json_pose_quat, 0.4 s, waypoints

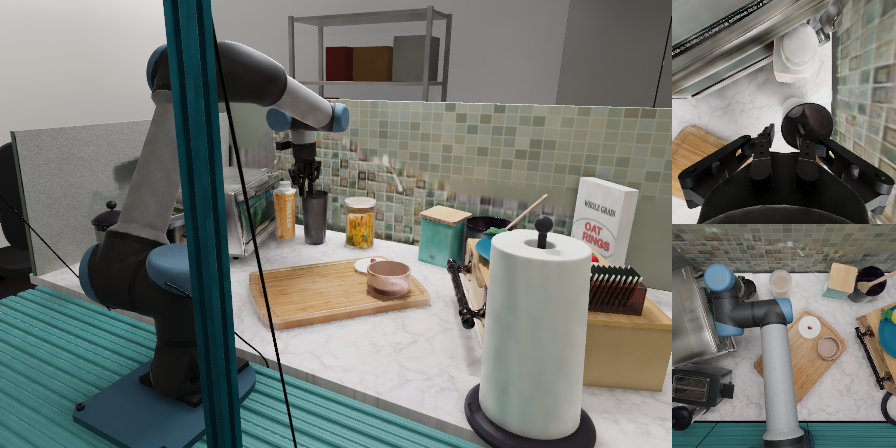R 702 204 188, 8 0 -100, 99 -14 8, 34. Camera -510 -578 527, 83 46 -30, 49 -87 0
{"arm": {"position": [0.702, 0.204, 0.188], "rotation": [0.027, 0.753, 0.657, 0.028], "gripper": 0.034}}

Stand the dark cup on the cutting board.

{"arm": {"position": [0.701, 0.204, 0.166], "rotation": [0.027, 0.753, 0.657, 0.024]}}
